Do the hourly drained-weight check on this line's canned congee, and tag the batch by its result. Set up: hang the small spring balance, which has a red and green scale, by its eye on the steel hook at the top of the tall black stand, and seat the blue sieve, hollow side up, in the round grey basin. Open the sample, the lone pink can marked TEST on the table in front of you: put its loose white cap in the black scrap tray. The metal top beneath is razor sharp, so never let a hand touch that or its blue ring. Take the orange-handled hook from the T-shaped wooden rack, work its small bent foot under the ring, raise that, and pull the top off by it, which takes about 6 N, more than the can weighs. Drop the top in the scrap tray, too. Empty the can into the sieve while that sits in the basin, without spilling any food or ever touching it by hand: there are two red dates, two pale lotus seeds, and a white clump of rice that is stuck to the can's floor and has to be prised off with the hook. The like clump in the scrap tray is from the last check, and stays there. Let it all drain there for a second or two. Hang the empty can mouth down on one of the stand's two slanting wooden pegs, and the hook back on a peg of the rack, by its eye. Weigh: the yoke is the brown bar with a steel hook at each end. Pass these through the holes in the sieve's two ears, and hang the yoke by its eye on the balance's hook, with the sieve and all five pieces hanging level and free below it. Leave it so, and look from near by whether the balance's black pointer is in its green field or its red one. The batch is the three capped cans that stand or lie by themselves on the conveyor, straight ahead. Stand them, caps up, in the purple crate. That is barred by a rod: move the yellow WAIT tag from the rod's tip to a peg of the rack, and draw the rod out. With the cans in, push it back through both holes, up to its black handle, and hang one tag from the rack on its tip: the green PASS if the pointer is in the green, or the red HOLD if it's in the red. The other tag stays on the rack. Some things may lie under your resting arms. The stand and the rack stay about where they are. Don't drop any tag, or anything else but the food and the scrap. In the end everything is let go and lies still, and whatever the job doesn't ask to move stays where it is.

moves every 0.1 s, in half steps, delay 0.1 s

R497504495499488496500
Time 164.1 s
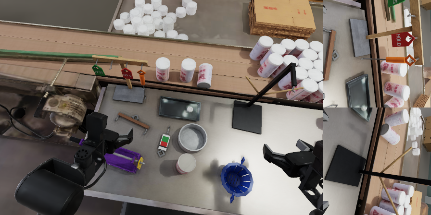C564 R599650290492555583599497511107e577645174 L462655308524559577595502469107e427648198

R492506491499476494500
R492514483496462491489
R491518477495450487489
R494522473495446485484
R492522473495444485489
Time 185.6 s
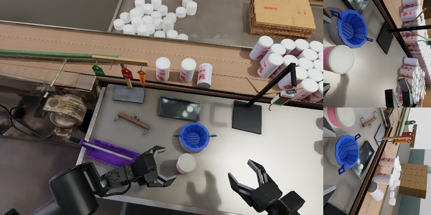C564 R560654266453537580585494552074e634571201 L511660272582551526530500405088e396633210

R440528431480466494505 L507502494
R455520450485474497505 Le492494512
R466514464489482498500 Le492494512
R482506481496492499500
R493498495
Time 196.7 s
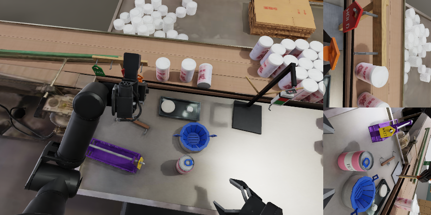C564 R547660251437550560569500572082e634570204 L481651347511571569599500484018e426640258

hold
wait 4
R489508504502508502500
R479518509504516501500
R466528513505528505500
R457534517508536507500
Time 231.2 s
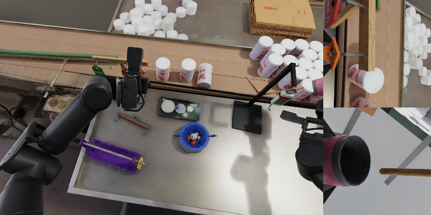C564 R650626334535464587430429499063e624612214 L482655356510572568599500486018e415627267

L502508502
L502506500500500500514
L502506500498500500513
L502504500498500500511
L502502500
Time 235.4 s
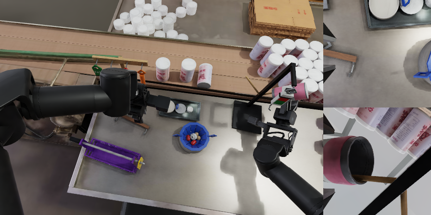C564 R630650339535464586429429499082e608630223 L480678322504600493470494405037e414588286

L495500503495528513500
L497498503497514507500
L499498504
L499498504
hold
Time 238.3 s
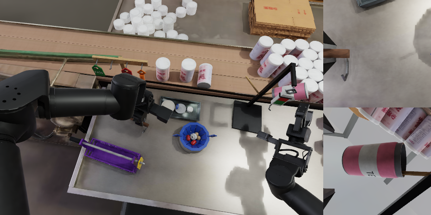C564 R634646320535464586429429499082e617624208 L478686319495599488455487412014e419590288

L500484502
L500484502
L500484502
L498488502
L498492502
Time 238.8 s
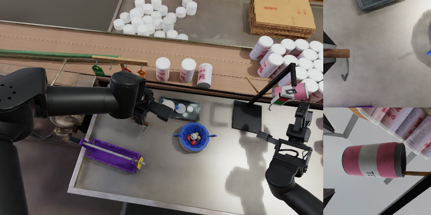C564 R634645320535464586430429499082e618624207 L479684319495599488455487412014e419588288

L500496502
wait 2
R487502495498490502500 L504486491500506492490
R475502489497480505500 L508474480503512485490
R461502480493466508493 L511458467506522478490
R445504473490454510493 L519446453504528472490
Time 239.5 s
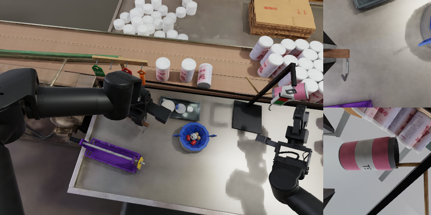C564 R628646319523467592433426490080e621619204 L480679315503599490446493416014e411586284

R436504467490448510488 L522434442505534464490
R431504466490444510492 L523426436506538460490
R427504466488444513489 L521428436506540460490
R425504467488444513492 L520432442506540460490
R411504468488444513490 L516440452506538460490
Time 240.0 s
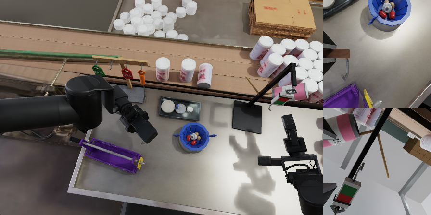C564 R610647312482475595452418469066e629605198 L486664300530595488424516437014e396583274

R406504471488444511493 L514448458506538460490
R392502474490444510491 L511460465506538460490
R386502475490446512494 L508468472506538460490e488520482
R375502480493448514493 L504476479506538460490e499524496
R368500485492450512495 L504480483504538460490
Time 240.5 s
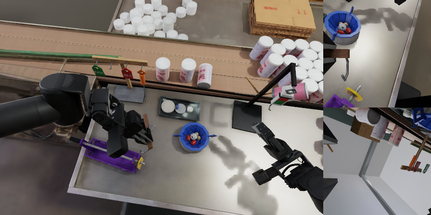C564 R577649303435479573484410460053e629604201 L490651289559576474420553473014e390586267

R365500488492452512494 L504486489504538462490
R365498488492454512500e468564542 L503490493506538462490
R365500488492454512495e459568550 L501494496504538462490
R367496491495454513500 L501496496504540462490
R380496493494460511495 L503496497504540462490
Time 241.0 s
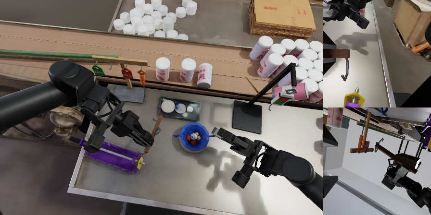C564 R545650298413477543508406466046e622616210 L491648286569557455437577500014e397591273

R390496493494464509500 L506492499504538460490
R430500497497476505500 L506492501504528469490
R461498500498486502500 L508490500501518475490
R477502499498492500500 L504492499502518479490
R473502500498492502500 L501492496504520481490
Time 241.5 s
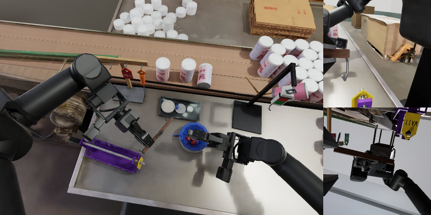C564 R524649297406472522521406473042e613625223 L491647285568538437465592518014e410601280

R484502499 L505490495504520481490
R496500501 L503494493502520481490
L503498493502514489490e506484509
L501500494e501482506
L498500500
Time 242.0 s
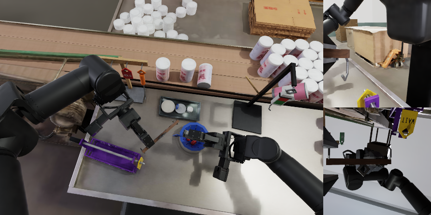C564 R522650296406472520523406474042e611626225 L492646284563531429479595523014e412600282

hold
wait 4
R478492505
R457486511500502500500
R463484508
R469486507
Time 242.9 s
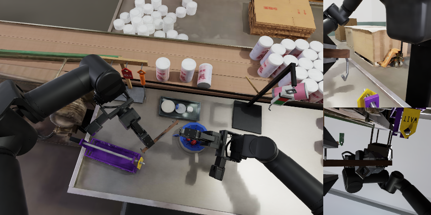C564 R517648298406472521522406474042e610627226 L491646285563532429479595524014e412599282

R469486509
R467482507502502502500
R473486508
R478490505
R482492504
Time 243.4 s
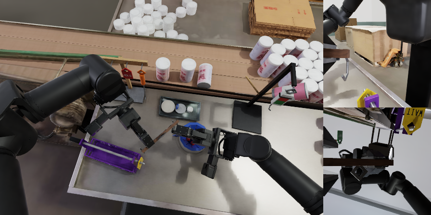C564 R511646299406472522522406474042e608628228 L491646285563532429479595523014e412599282

R484492503
R486492503
R486492503
R486492503
R486492503
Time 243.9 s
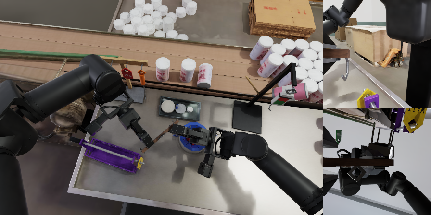C564 R508645300406472522522406474042e606629228 L491646285563532429479595523014e412599282

R490494502
R494494501500500500460
R496496501500500500460
R498496500502500502471
R498498500502500500487
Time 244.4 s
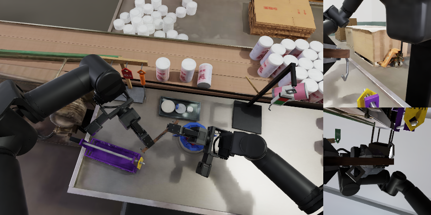C564 R506645300406472522522406474014e606629229 L491646285563532429479595524014e412599282

R498500500500500500487
R498500500500500500487
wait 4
L500500498500500500522
L500500498500500500522
L500500500500500500518
L500500500500500500505
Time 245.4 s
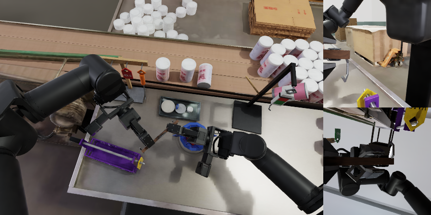C564 R506645300406472522522406474014e606630229 L491646285563532429479595524032e412599282

hold
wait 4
L490494510
L478490523
L474488530
L474488530e496458509
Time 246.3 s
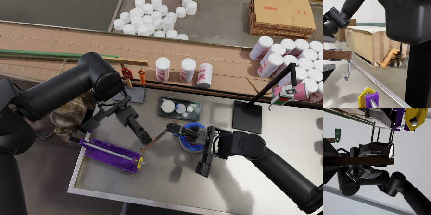C564 R506645300406472522522406474014e606630228 L489644287563531429479595523035e412597283

R514506497498508498490 L486494519e498460509
R527514494493514497490 L492500510
R547532488487524497490 L495502485495494505500
R558538486485530495490 L494502464490488510500
R555540480485528495490 L490504455488484513500e465490481
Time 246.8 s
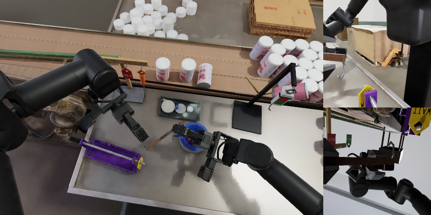C564 R513648300410475536517404476014e610629221 L486644288564532430475595520035e410592283

R548532484487524497490 L490504455488484511500e463478481
R544528485487522497490 L485506458489486515500
R544530486487522497490 L488506455489486515500
R563542480483532496490 L484508426480474523507
R581552477478544492490 L477514392470464531507
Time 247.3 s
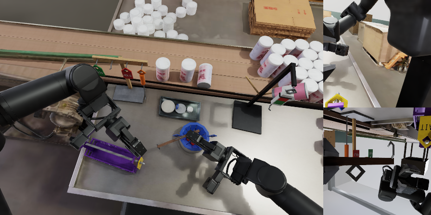C564 R528657297423485562508401485014e617624205 L484644273571533438460592502037e398589273

R576554472478540492490 L471516385465460536508
R564544472481532496490 L475514391464462534505
R549534481485524497490 L485510419466462534505
R536526486489518496490 L489510439466462534500
R517512492495510497490 L493508469468460531500
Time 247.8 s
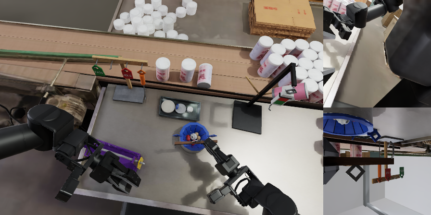C564 R543666293442498582501400498014e621619194 L479648252578541452440571462046e380587251

R503504495 L497508488468460531500
L504510518468460533505
L506508538470462531505
L509508560470462533505
L510508576470462533500
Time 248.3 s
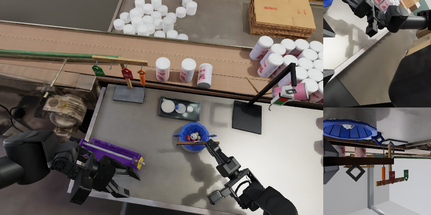C564 R544667293445500583500400499014e621619192 L479652255578553467445534424051e374587233

L512506577474466530500
L512506573476468530500
L508504556483476524500
L507502541489484517500
L505500522493492508500
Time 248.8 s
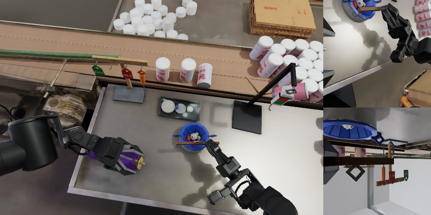C564 R544667292445500583500400500014e621619192 L481654272571566475467501406053e376585241

L502498510
hold
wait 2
R501514512
R502526526
R503528534
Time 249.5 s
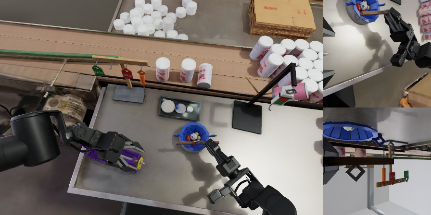C564 R545669294445500583500400500014e620620193 L482654273570567476467500405053e376584243

R501526535500502500490
R500516531
R500504527
R501494522
R499490516
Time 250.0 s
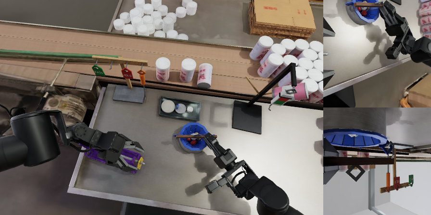C564 R545673302445500584499400500014e617625197 L482654274570567476467500405053e376584243

R501488512
R499488513
R500480508
R499472504
R500470502
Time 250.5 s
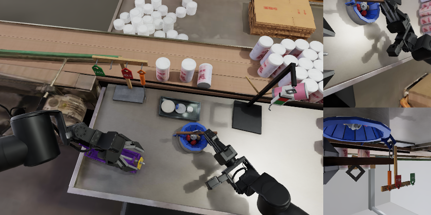C564 R545670304445500584499400500014e618624198 L482654274570567476467500405053e376584243

R500470502
R500480502
R500492502
hold
hold
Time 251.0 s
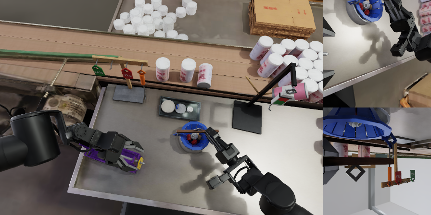C564 R545666304445500584499400500014e620622197 L482654274570567476467500405053e376584243

R500476500
R500456500
R509442504
R516440507500502500490
R542454516500508500490
R560468522502512500490
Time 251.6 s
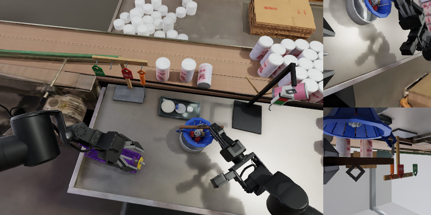C564 R549654305447501585500400501014e624615197 L482654274570567476467500405053e376584243

R574482523502512498490
R574484523502512500490
R579494518500510500490
R581500513500510500490
R582508509500508498490
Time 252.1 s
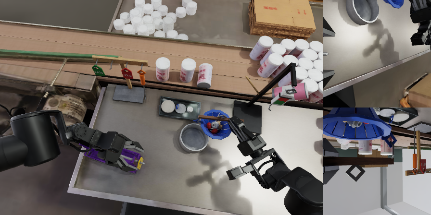C564 R569652310457500590500400501014e628607196 L482654274570567476467500405053e376584243

R579512506500506498490
R582516503
R582518503502504498490e503492495
R582522501502506498490e501500494
R580522499
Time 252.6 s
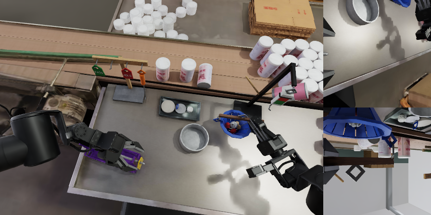C564 R589656311460500592499400500014e630602196 L482654274570567476467500405053e376584243

R579524497498504500490
R582520501500506500490
R574518503
R566516502
R537508502
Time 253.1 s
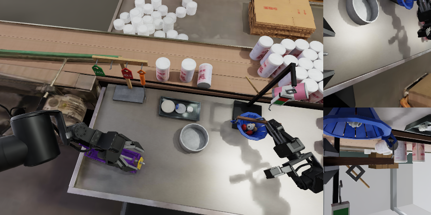C564 R606661310462501593499400501014e629603196 L482654274570567476467500405053e376584243

R515502501
hold
hold
hold
R499482504500502502490
R502464510
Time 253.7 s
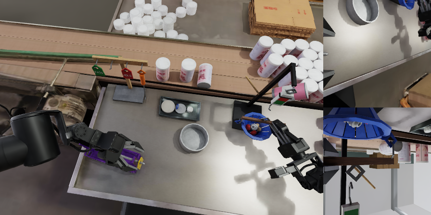C564 R609661310464501593500400501014e629603197 L482654274570567476467500405053e376584243

R503454514
R505456515
R504474520
R507490523
R507500521
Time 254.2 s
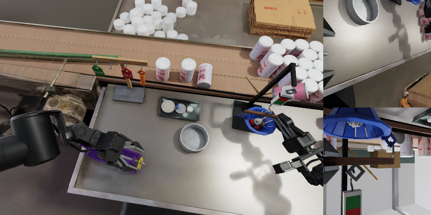C564 R610654314463501593500400501014e631600197 L482654274570567476467500405053e376584243

R506504517
R503506516
R503508514
R502514508
R503520503
